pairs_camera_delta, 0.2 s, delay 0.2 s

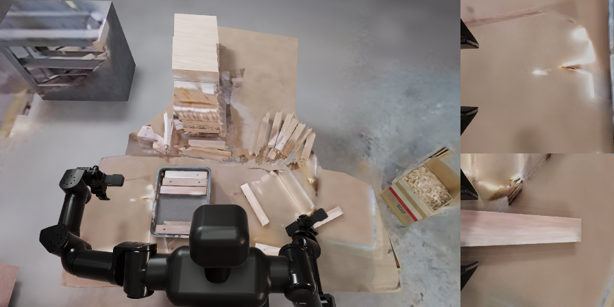R 404 360 1405, 52 17 84, 44 79 -43, 67. L -591 189 1368, 4 49 87, -3 87 -49, 64. Camera 1428, 1 -48 -88

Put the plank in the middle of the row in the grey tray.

R: position x=+0 y=-1 z=+4 rotation rx=+0.1 ry=-0.3 rz=+0.2 grip=-40 | L: position x=+0 y=+0 z=+0 grip=+1
